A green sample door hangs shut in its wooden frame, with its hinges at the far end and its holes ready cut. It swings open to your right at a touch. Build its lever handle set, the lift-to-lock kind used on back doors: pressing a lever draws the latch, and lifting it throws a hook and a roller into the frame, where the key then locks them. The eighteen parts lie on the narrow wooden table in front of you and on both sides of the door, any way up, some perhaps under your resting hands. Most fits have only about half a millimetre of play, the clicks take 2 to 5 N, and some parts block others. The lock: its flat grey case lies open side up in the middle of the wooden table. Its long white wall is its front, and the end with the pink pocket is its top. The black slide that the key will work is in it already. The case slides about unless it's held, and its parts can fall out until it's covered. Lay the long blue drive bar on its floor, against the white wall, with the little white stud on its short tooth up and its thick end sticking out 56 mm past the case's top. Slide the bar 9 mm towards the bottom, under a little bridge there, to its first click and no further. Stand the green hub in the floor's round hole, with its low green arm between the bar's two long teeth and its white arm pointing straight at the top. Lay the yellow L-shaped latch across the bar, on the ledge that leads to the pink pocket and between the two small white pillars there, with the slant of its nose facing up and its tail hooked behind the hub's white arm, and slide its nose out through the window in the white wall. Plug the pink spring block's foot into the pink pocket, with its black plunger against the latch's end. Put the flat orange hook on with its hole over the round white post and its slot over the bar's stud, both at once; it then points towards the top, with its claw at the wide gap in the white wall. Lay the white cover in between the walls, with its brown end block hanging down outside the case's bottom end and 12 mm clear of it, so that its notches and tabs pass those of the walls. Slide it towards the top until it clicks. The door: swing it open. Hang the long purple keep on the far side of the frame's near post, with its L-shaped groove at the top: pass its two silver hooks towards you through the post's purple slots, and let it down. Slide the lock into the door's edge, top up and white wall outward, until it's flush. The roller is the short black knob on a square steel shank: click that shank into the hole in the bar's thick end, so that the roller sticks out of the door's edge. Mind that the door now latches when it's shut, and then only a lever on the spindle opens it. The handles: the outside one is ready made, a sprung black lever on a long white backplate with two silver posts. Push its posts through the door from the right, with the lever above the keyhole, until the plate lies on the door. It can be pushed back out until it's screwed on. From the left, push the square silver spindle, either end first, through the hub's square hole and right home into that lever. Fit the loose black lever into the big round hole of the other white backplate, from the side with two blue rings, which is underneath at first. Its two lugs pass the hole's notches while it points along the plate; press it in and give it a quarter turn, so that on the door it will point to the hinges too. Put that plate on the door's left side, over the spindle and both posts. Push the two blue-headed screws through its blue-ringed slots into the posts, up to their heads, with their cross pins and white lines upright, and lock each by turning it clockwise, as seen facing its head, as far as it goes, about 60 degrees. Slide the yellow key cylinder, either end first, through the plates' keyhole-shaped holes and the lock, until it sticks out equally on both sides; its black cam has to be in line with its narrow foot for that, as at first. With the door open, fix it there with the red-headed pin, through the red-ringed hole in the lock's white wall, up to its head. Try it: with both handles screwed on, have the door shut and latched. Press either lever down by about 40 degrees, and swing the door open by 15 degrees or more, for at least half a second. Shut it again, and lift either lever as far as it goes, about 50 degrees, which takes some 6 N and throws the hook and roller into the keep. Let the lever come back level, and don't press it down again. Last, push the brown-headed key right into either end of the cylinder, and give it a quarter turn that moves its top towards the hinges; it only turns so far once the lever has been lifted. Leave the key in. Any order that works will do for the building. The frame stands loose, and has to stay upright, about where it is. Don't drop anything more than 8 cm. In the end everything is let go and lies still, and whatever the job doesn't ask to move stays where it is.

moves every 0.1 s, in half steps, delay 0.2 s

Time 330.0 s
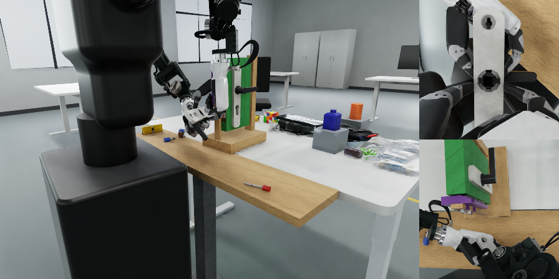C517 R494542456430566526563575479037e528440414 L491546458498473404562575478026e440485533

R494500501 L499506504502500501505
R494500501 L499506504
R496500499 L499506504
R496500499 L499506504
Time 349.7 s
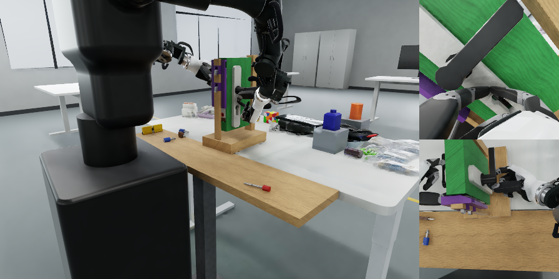C517 R527541500429501570550571550000e533472409 L515525511561552440570501572038e411482546

L500500500
hold
hold
hold
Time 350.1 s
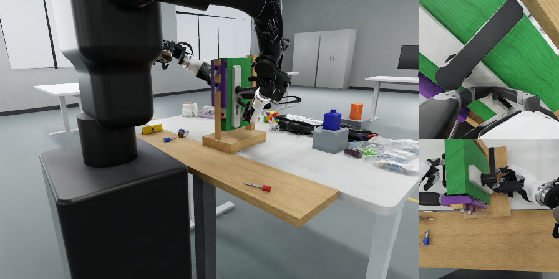C517 R527541500429501570550571550000e533473409 L515525510561552440570501572038e411482546

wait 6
L500500500500500500514
L500500500500500500510
L500500500500500500509
hold
hold
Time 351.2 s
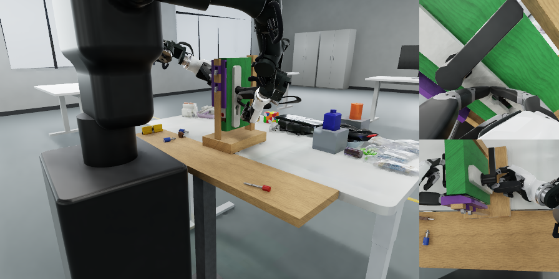C517 R527541500429501570550571550000e533473409 L515525510561552440570501571039e411482546

hold
L499498502500500500516
L498498503500500500516
L499498502500500500510
L500498500500500500505
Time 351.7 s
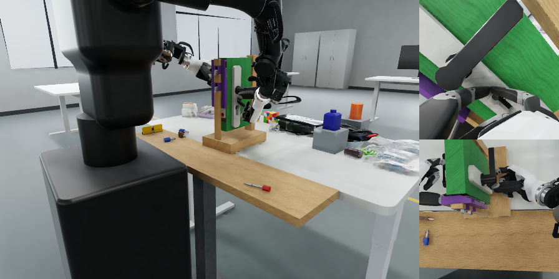C517 R527541500429501570550571550000e533473409 L515525511561552440570501571046e411482546

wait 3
L492494507
L486488512
L481482521
L476480524
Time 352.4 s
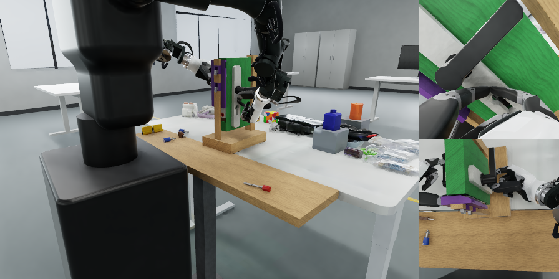C517 R527541500429501570550571550000e533473409 L514524511561552440570501571050e409481547

L464498536504498501500
L454520543505496504500
L465524531503496505500
L469534526503496505500
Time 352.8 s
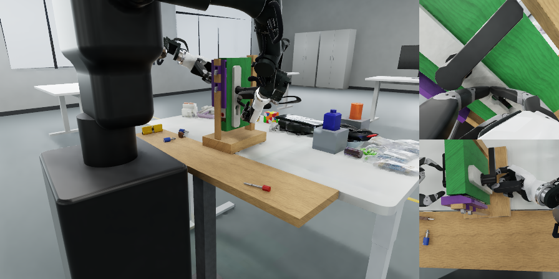C517 R527541500429501570550571550000e533473409 L508522517561553441570500572050e403477548

L465546528505498507500
L459560536505496509500
L459558536505494509495
L457558538505494509495
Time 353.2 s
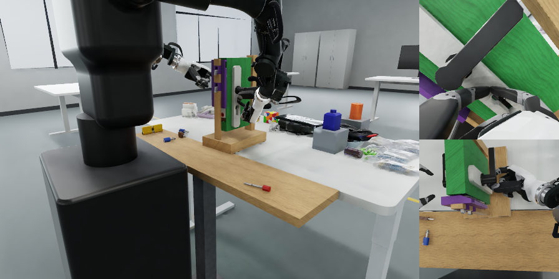C517 R527541500429501570550571550000e533473409 L502529523560557444568500573050e397476548

L457556538507494508500
L459556536507496508500
L457558535505496509500
L459558536505494509500
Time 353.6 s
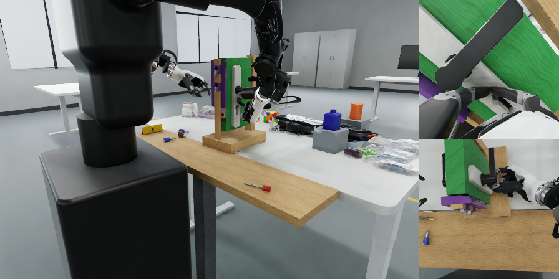C517 R527541500429501570550571550000e533473409 L494540530559562448566501575050e393477547

L459558536505494509494
L459556536507496508494e477520490
L456556537507496508500e476520489
L454558535505494509500
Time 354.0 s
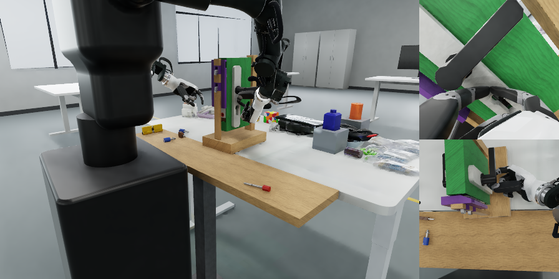C517 R527541500429501570550571550000e533473409 L487550537557567453563501577046e390479546

L457558535505496509500
L460556535507496508500
L458556533507496508500
L457556532505496509500
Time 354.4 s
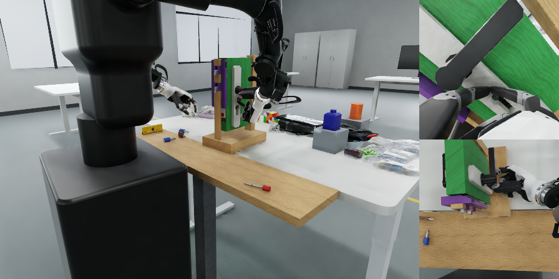C517 R527541500429501570550571550000e533473409 L479561544554572457561501579044e387482545

L461552530505496509500
L474536520503498505500e489522489
L478530515503498502500e487522487
L478528515502496504500
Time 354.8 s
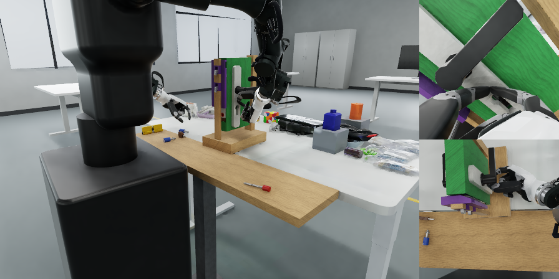C517 R527541500429501570550571550000e533473409 L472570551551577462559501581044e386485544

L478528515503498505500
L483522512
L484520508
L487516507500498503500
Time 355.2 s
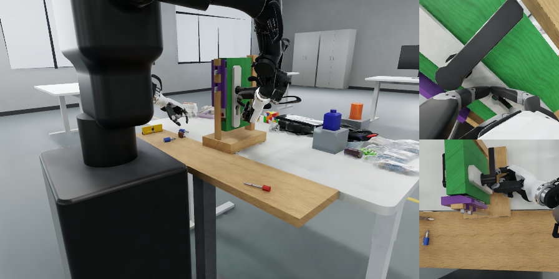C517 R527541500429501570550571550000e533473409 L468575554550578464558500582044e385487542

L488514506
L489514504e492512491
L489516504500500503500e490514490
L488514506502498504500
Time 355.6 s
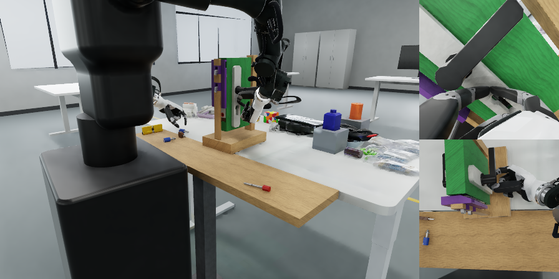C517 R527541500429501570550571550000e533473409 L466577555550579465557501582044e385489542

L491510505
L496506502
L497504500
L496502499
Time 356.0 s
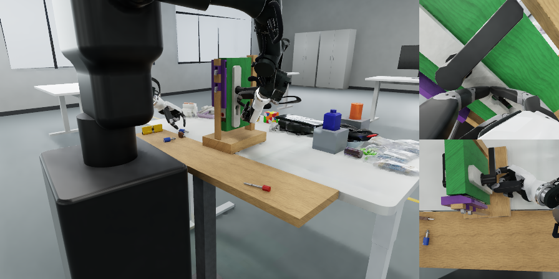C517 R527541500429501570550571550000e533473409 L465579556549580465557501582044e384490541

L496502499
L496502499
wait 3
L501506498500498500500
L501512498500496500500
L502516497500494500500
L501514498500494500500
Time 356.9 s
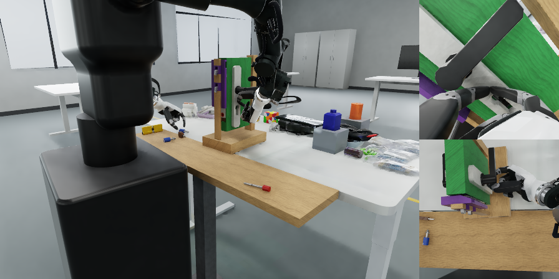C517 R527541500429501570550571550000e533473409 L465580556549580466556501583044e384491540

L502514497
L503514500500496500500
L503510500e496518489
L501510498e494518488
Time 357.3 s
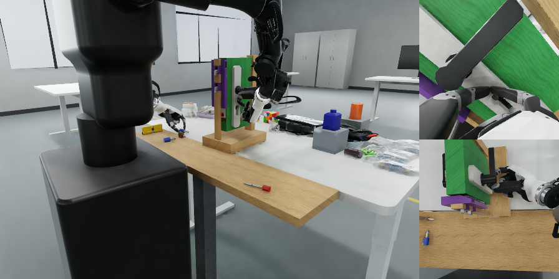C517 R527541500429501570550571550000e533473409 L465583556550580468553501585044e385493539

L500512500
L500508500
hold
L500500500
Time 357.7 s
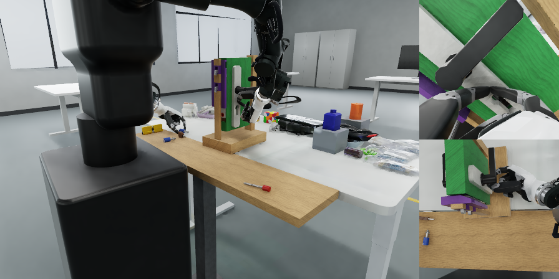C517 R527541500429501570550571550000e533473409 L466584555551580468553500585044e384496538

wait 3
L499494502500500500505
L500486503500500500505
L499488504
L503494502
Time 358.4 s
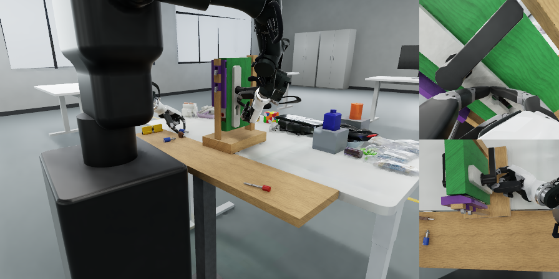C517 R527541500429501570550571550000e533473409 L465583555551580468553501585044e384495538

L503498502
L503498502
L503498502
L504498501
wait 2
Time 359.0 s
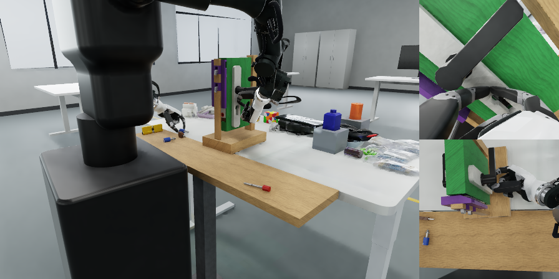C517 R527541500429501570550571550000e533473409 L465582556551580468552501585044e383494538

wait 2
L500504500
L501510498
L501510498
L501510498
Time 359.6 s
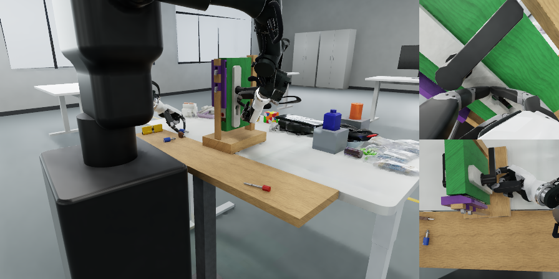C517 R527541500429501570550571550000e533473409 L465583556551580468552500585044e384495538

L500510497
L500506497
L500504497
Le494506495
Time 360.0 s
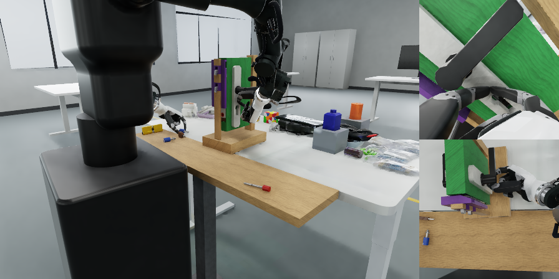C517 R527541500429501570550571550000e533473409 L466584556551580468552500585044e384496538

hold
L494504498
L494504498
hold
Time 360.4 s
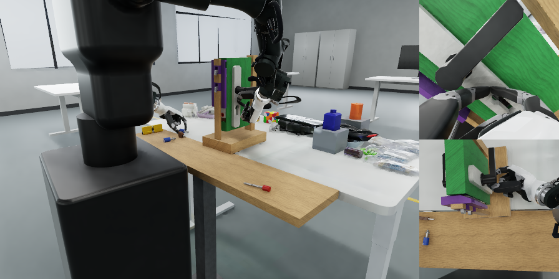C517 R527541500429501570550571550000e533473409 L466584556551580468553500585044e384497537

hold
hold
hold
hold
L497500500499498502460
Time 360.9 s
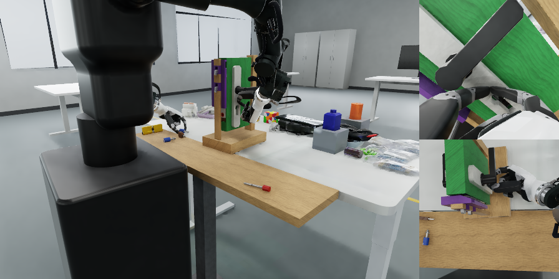C517 R527541500429501570550571550000e533473409 L466584556551580468552500585044e384497537

L498500499499498502460
L503498500500500500483
L504498501501500498488
L504498501501500498488
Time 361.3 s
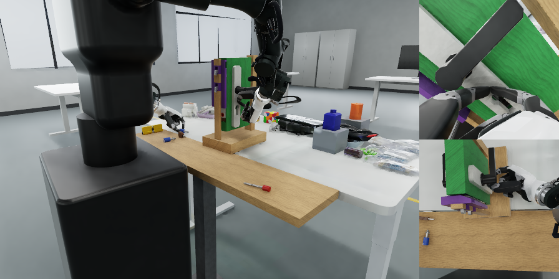C517 R527541500429501570550571550000e533473409 L465585555550580468552501586017e384497537

L503498500500500500488
hold
hold
hold
